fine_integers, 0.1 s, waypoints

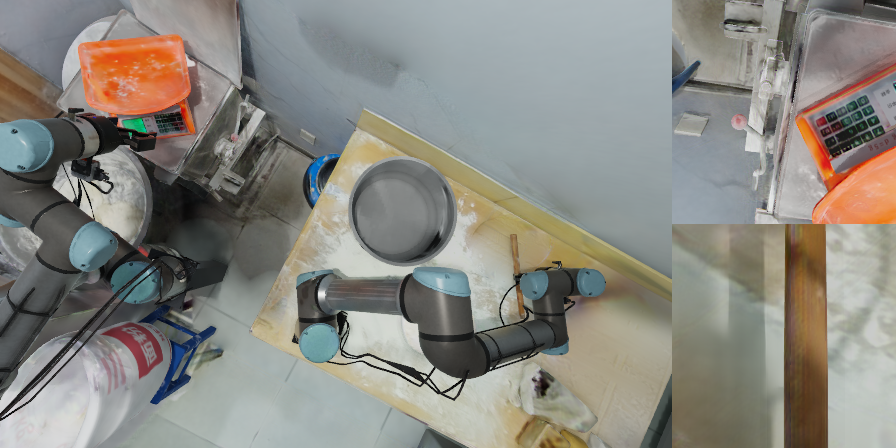R 403 -885 73, 0 0 -100, -39 92 0, 21. L 371 328 412, 46 0 -89, 3 100 2, 87. Camera 213 -137 1252, 12 -6 -99, 33 -94 10
40309,-88473,7264,-6329,30753,15,2055,37113,32780,41238,391,26641,133,8743

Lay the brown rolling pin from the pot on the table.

40120,-88538,7064,-6319,30763,37,7,37113,32780,41240,391,26641,133,8748
